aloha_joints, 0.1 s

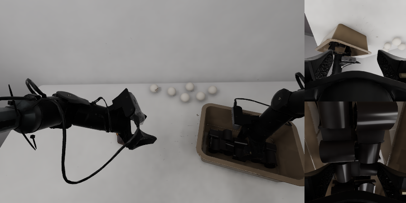R joints -4 109 -52 18 42 -91, 290 -272 30, -6 20 -98, -95 29 11, 80. L joints -14 93 -45 -75 47 107, 282 54 171, 18 -76 -63, 94 33 -13, 80. Camera 17 31 586, 66 1 -75, 0 -100 -2
[-0.244, 1.626, -0.792, -1.312, 0.814, 1.859, 0.80, -0.066, 1.909, -0.912, 0.317, 0.726, -1.581, 0.80]

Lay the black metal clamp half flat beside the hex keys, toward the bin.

[-0.244, 1.626, -0.792, -1.312, 0.814, 1.859, 0.80, -0.087, 1.813, -0.981, 0.271, 0.885, -1.532, 0.70]
